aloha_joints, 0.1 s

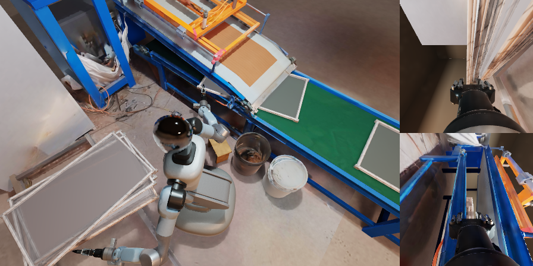R joints -91 68 79 70 -39 -21 24, 46 -919 514, 17 -99 0, 0 0 100, 53. L joints 45 -42 12 -52 25 -1 -43, 599 543 441, 99 13 -1, -1 1 -100, 48. Camera -175 440 1947, 10 -51 -85, -98 -18 0
[0.789, -0.732, 0.214, -0.909, 0.436, -0.011, -0.744, 0.46, -1.590, 1.180, 1.379, 1.228, -0.677, -0.360, 0.425, 0.51]

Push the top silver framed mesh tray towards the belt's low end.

[0.789, -0.732, 0.214, -0.909, 0.436, -0.011, -0.744, 0.45, -1.591, 1.193, 1.372, 1.252, -0.684, -0.376, 0.425, 0.52]
